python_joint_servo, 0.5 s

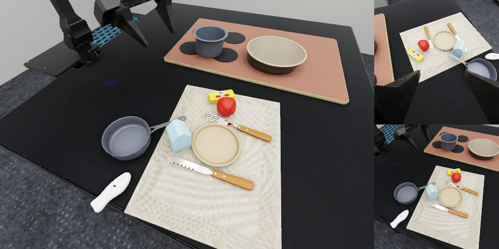R joints -8 89 79 -41 8 10, 410 -79 203, 60 -22 -77, -35 -94 -1, 75. Camera 621 -394 374, -25 53 -81, 92 40 -2
arm.servo_j([-0.134, 1.553, 1.380, -0.714, 0.138, 0.179])
arm.gripper.move(0.075)

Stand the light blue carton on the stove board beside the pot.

arm.servo_j([-0.258, 2.033, 1.747, -0.820, 0.220, 0.440])
arm.gripper.move(0.076)
